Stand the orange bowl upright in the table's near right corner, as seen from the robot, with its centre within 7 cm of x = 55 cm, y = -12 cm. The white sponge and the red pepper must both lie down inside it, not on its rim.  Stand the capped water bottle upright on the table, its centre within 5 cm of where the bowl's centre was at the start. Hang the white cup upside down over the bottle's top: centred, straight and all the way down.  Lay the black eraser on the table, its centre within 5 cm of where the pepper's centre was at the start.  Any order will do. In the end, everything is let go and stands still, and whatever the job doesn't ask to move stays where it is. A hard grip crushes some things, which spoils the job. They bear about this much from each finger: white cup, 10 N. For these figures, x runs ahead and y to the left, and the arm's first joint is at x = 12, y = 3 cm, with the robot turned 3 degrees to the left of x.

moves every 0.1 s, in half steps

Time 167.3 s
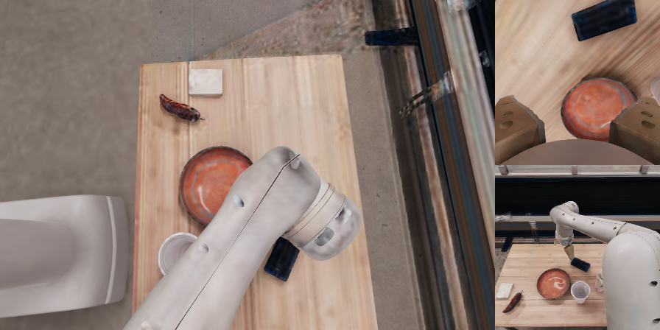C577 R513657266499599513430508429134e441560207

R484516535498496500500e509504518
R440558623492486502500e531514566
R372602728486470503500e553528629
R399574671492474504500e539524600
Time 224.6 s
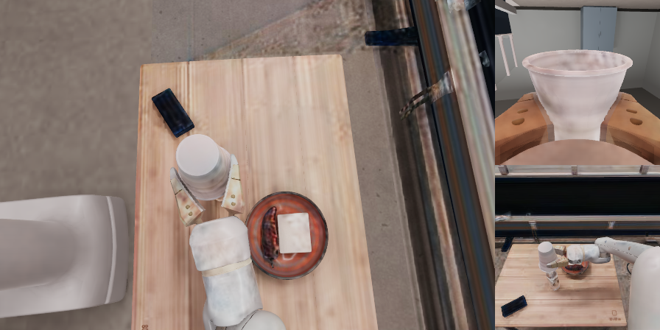C577 R481623282477490597403500477088e435566185

R505500516e509492518
R502502506
R500500500
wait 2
R500522500
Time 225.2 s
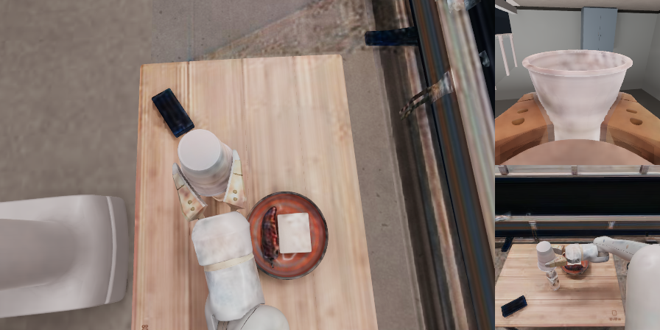C577 R481624283477491597403501477088e436566187

R500542500
R500558500
R500560500
R500562500
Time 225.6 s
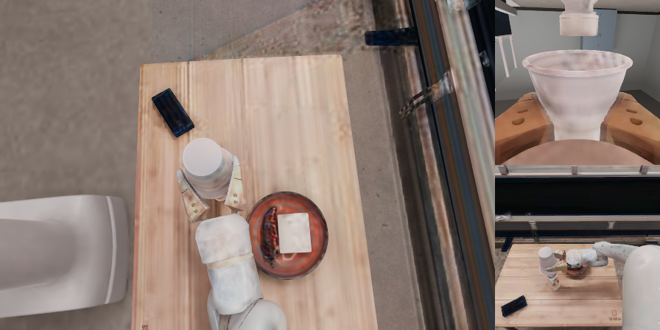C577 R481634283477490597403501477088e440572187

R500560500
R500560500
R500562500
R502562500
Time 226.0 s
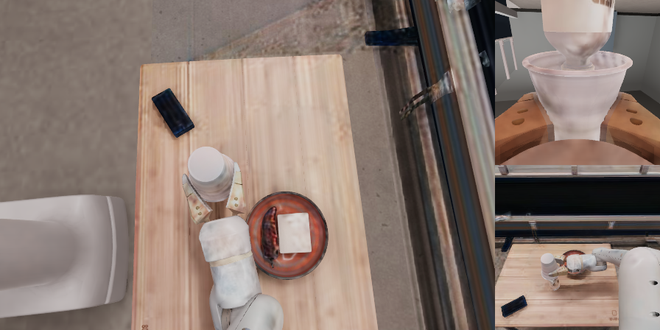C577 R481646283477490597403501477088e444580188

R502562500
R500560502
R498558502
R498538500
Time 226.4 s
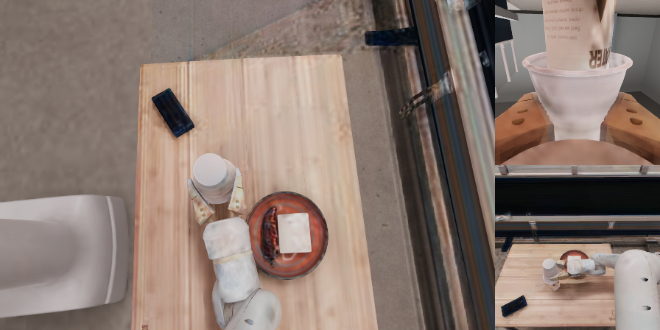C577 R481657283477491597403501477088e448588189

R500532500
R500530500
R498532500
R500526500
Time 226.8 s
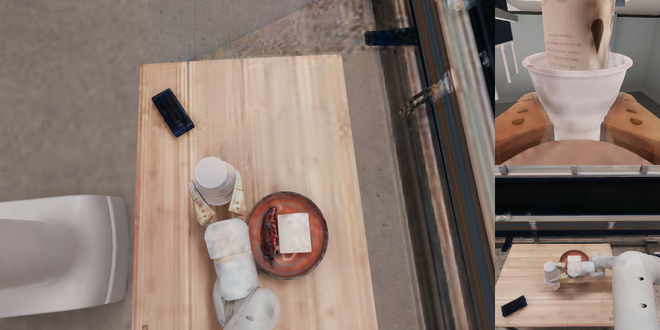C577 R481662283477491597403501477088e450592189

R500516500
R500514502
R500514500
R498516500
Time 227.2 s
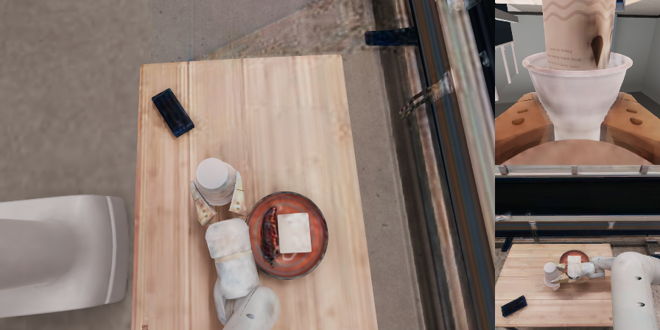C577 R481665283477491597403501477088e451594189

R500514500
R500514500
R500514500
R498510500
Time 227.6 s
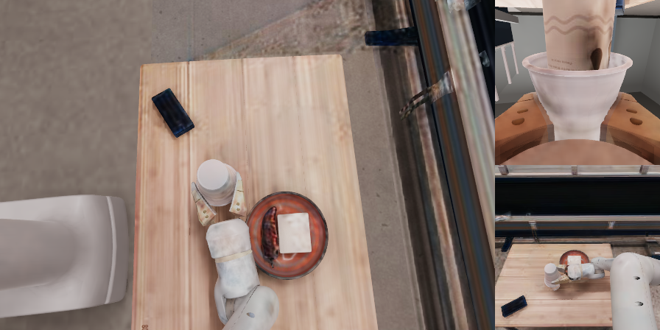C577 R481667283477491597403501477088e451596190

R498506502
hold
hold
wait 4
R500500500500500500533
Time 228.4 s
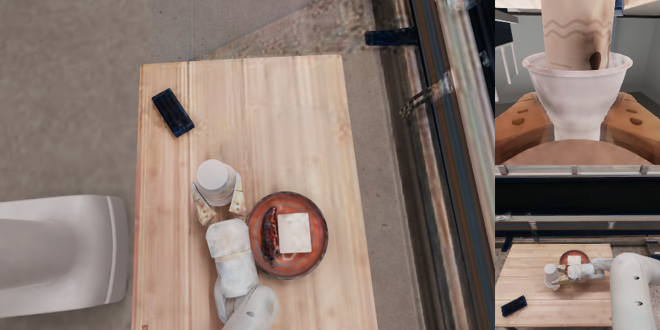C577 R481667283477491597403501477094e452596190

R502500500500500500533
R502500500500500500520
hold
hold
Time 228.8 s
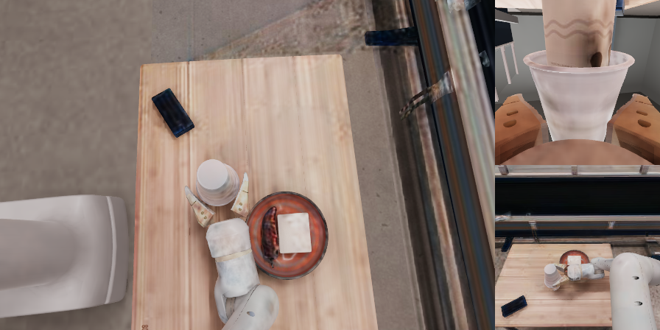C577 R481667283477491597403501477120e451596190

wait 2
R503492482
R508486464
R512480453
R515476451
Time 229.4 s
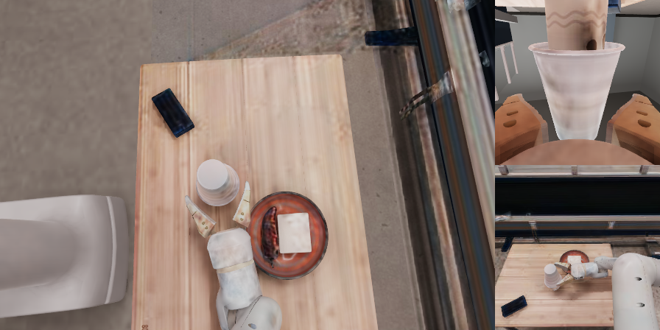C577 R482665277477490597403500476120e450594187

R513474451
R511474450
R505460438
R500446426
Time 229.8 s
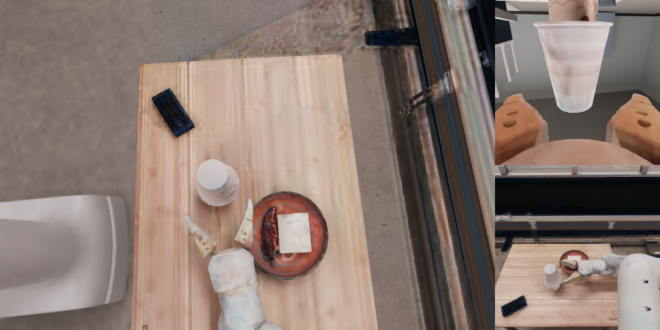C577 R483658266476490597403500476120e446590183

R492434423
R484430427
R485438439
R486450451
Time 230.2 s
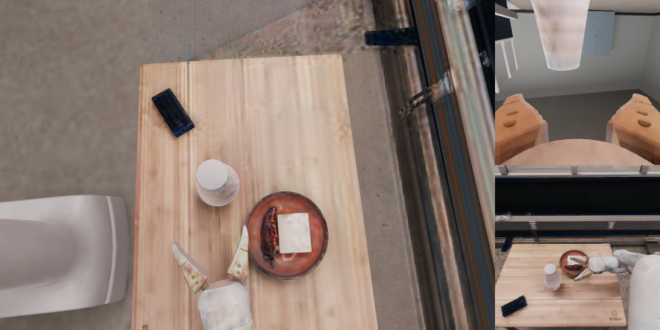C577 R481646253477490597403501477120e438581177

R491474474
R499490490e487496485
Re493502490
hold
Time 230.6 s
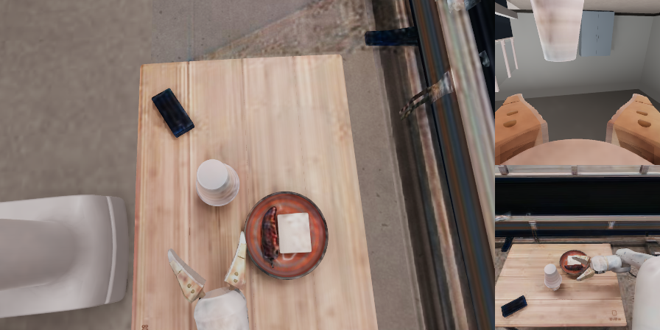C577 R480644251477491597403501477120e436580175

hold
hold
R502506498498500496500e500498500
R508522498493498484500e506498506
R518544497484496467500e515498517
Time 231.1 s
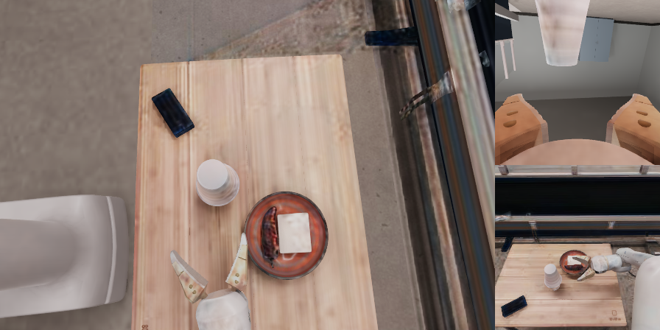C577 R481647250476497597403509476120e437580176

R528562495478492453500e523498529
R541576488473486441500e530500538
R553588481469478432500e534502546
R565590473466472424500e537502552
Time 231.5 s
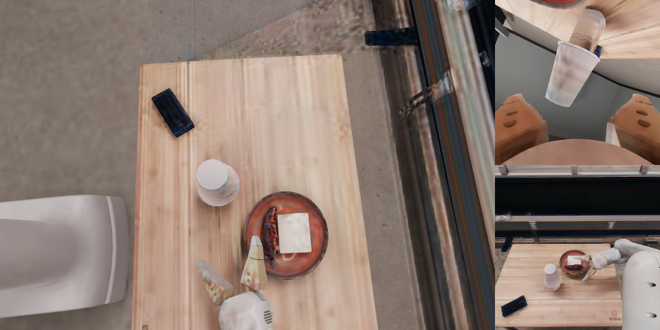C577 R490665246470529591421545459120e442580183

R578586464464466420500e537500556
R588574456464458422500e535500560
R599560453464452424500e535504562
R603546453466448430500e533502562
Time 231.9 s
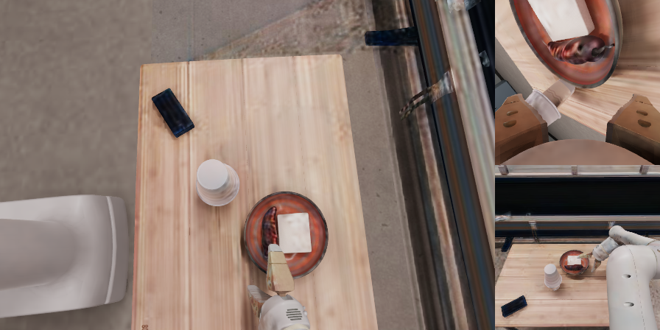C577 R509680234473568568474563427120e449579194

R603528453467450438500e527502557
R596514461469454446500e523500551
R584502468474460457500e518498543
R563496479480468469500e512500535
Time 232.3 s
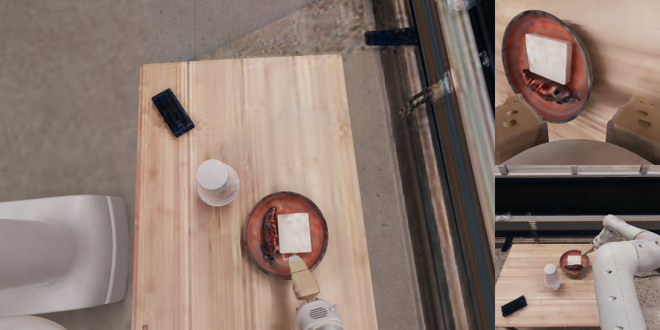C577 R528683225484588544521547414120e453580203

R537498490487482483500e509500520
R516498501496492494500e503500510
R504500500
hold
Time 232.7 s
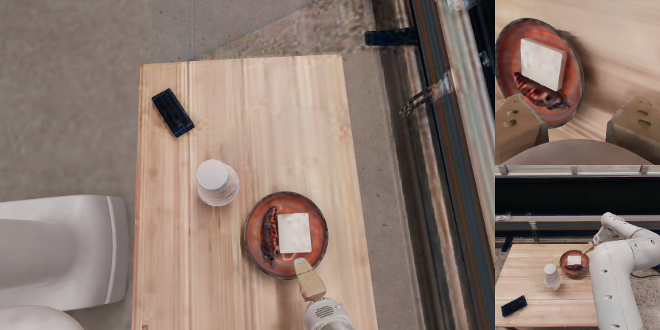C577 R531682224486590540529543414120e454580205

hold
hold
R500514506498500500475
R497526510500500500475
R497532514500500500460
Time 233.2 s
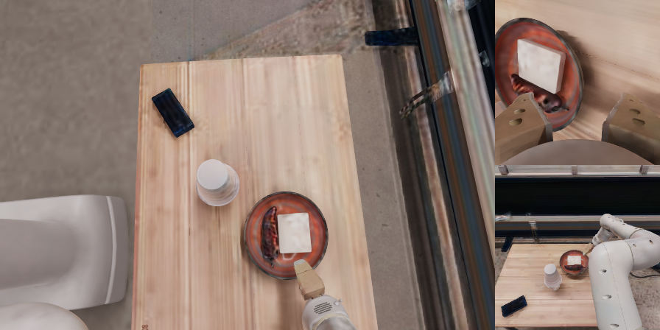C577 R532685225487591540529542414090e454581206

R495534514500500500472
R495538516500500502477
R495542516500500502489
R495538516500500500495
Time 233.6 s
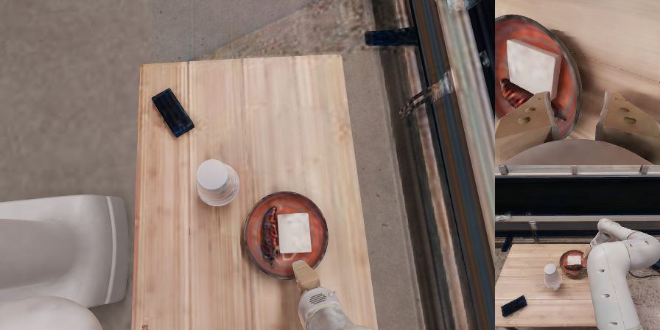C577 R531693228487591540529542414061e456583207

R495532514
R498518508500500500460
R498508504500500500460
R498502502500500500460
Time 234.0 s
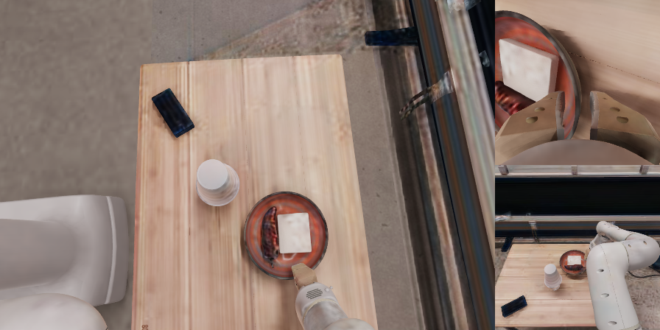C577 R530696229487591540528542414021e456585208

R500500502500500500473
R502498502500500500488
R500498500500500500493
R500498502500500500493
R500498500500500500493
R498480498
